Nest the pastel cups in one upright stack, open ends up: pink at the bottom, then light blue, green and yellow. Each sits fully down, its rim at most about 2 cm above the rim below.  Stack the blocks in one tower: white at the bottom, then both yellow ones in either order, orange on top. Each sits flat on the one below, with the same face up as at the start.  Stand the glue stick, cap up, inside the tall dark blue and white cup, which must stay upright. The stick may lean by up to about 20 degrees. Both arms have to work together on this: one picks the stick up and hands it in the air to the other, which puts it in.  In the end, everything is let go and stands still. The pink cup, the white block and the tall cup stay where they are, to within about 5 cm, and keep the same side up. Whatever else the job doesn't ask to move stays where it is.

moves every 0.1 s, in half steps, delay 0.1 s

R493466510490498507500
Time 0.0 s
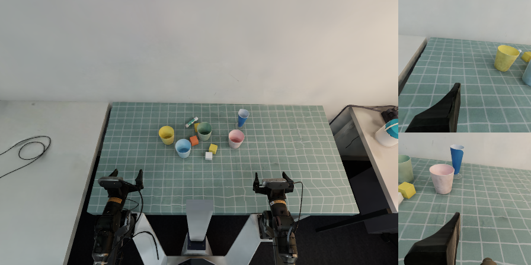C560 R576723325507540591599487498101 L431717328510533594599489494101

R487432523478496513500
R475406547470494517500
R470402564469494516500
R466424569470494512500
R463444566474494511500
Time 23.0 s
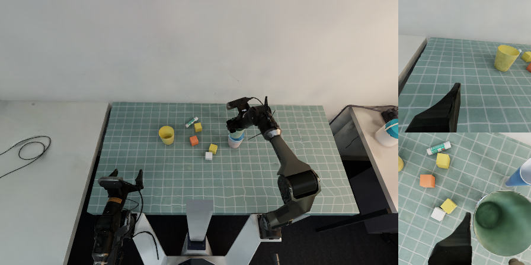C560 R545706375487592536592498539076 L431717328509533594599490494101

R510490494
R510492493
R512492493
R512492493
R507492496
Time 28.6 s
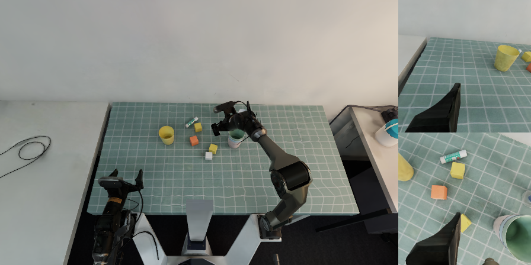C560 R527716379481590540590500543099 L431717328509533594599490494101

R419502507506496502500
R418500510508496502500
R418500512508498502500
R416502512508498502500
R416502512510498503500
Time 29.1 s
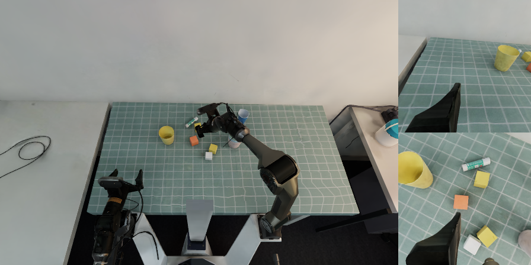C560 R510718380479589541589500546099 L431717328509533594599490494101

R416504510510496503500
R416502510510496503500
R416502510507496504500
R416502510507498504500
R416502510507498504500
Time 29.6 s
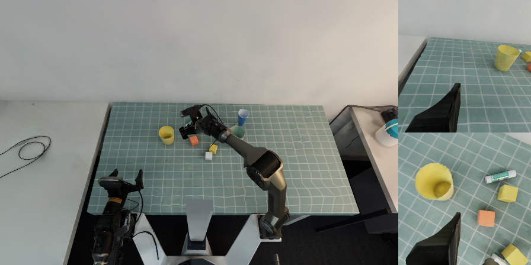C560 R492722381476587543587500549099 L431717328509533594599490494101

R417504508508498502500
R420506505508496502500
R429508501506498500500
R450504501
R461502499504500499500
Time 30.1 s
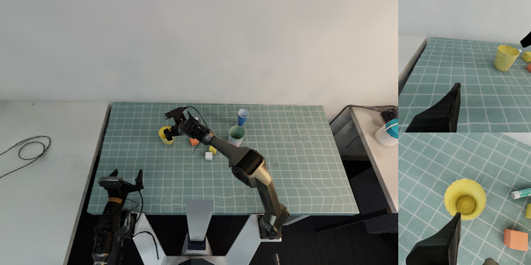C560 R476725381473585546586500551099 L431717328509533594599490494101

R467500499
R469500500
R473500499504500499500
R480498498
R487496501
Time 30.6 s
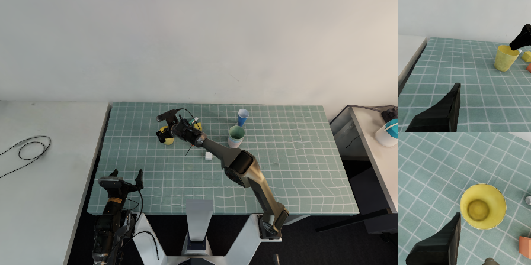C560 R469727380472584546586500552099 L431717328509533594599490494101

R489494501
R489494501
R487496501504500501500
R488496499
R490494499
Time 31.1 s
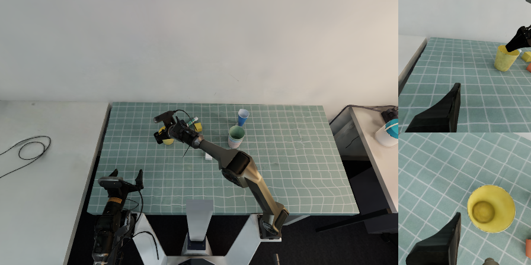C560 R466728379472584547586500552099 L431717328509533594599490494101

R493492502
R496488505
R496486507
R498486508
R498488506
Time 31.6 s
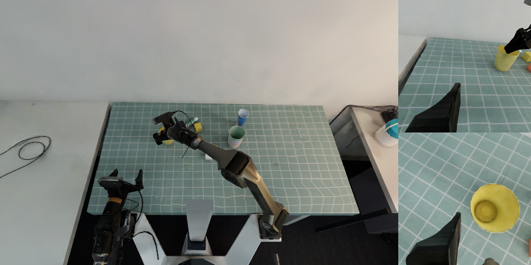C560 R465729379472584547586500552099 L431717328509533594599490494101

R499490504
R499492502
R498494501
R498496499
R498496499
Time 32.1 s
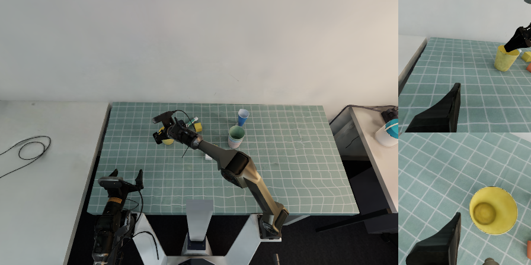C560 R465728380472583548586499552099 L431717328509533594599490494101

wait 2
R492502512
R482508526
R488510522
R497530512
R503540505495500496500
R503542505
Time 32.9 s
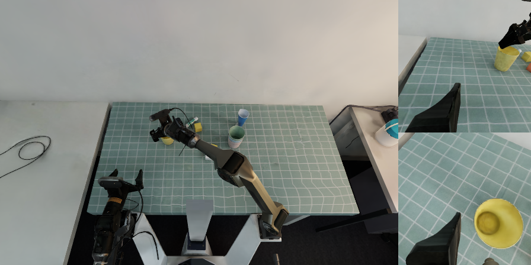C560 R462728382470582549585499552099 L431717328509533594599490494101

R502538507
R504536507
R507536506
R509536505
R510538503
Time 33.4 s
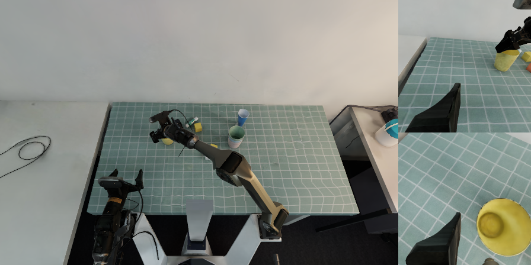C560 R460732383470582549585500553099 L431717328509533594599490494101

R510534503
R512530503
R512524503
R512520503
R513520504
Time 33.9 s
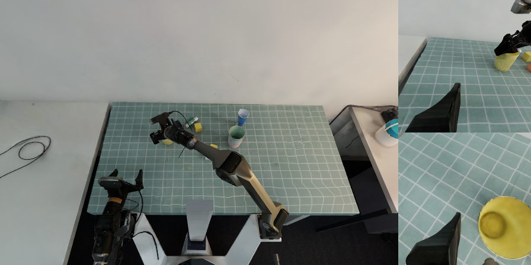C560 R460734383470582549585500553099 L431717328509533594599490494101

R513520504
R510516503
R506510502
R502504501
hold
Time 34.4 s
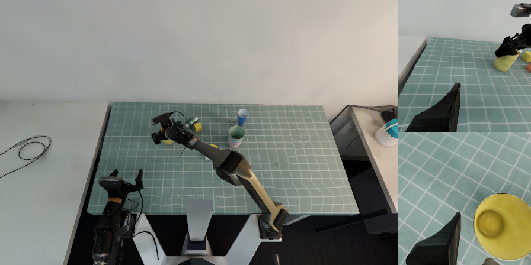C560 R462736384471583548585499552099 L431717328509533594599490494101

hold
hold
R500500500500500500467
R500500500500500500466
R500500500500500500479
R500500500500500500491
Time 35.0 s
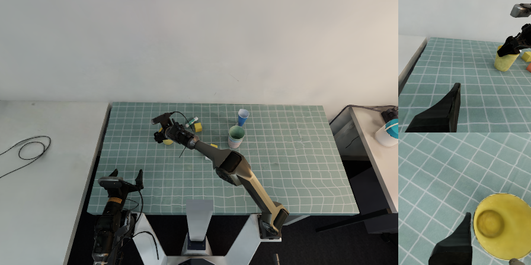C560 R462736384471583548585499552075 L431717328509533594599490494101

R500500500500500500491
R500500500500500500491
R512480495
R523458492500502500490
R552432485500506500490
R574408479502508501490
R583406479501510502490
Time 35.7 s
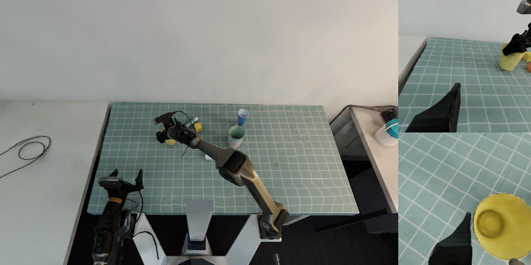C560 R468730381473584548586499551075 L431717328509533594599490494101

R581416483501510502490
R578434487502510501490
R577446486502508501490
R577452486502508501490
R578452488502508501490
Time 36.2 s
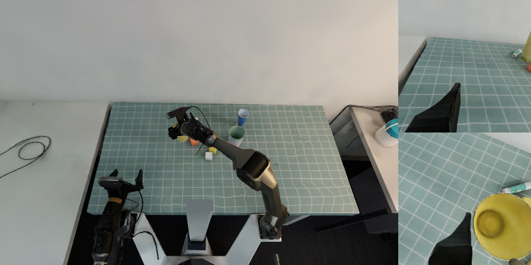C560 R485718378476584549589499545075 L431717328509533594599490494101

R577452490504508501490
R577454490504508501490
R577458490502506501490
R579458491502506501490
R580460489502506501490
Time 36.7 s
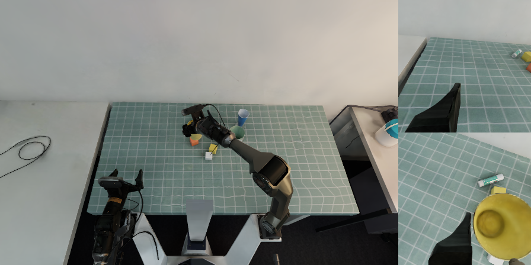C560 R499711377479583551592498539075 L431717328509533594599490494101

R580462487502506501490
R580466487502506501490
R580468487502506501490
R580468487500506500490
R580468487500506500490
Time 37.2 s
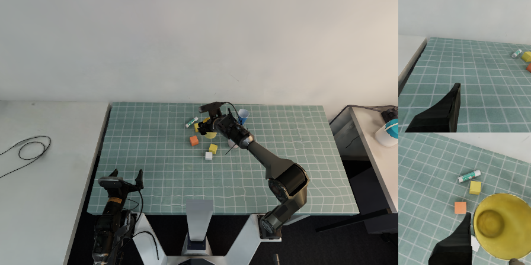C560 R518705376482583553594498534075 L431717328509533594599490494101

R580470487500506500490
R580472487
R580476487502504501490
R574480487502504501490
R553484490
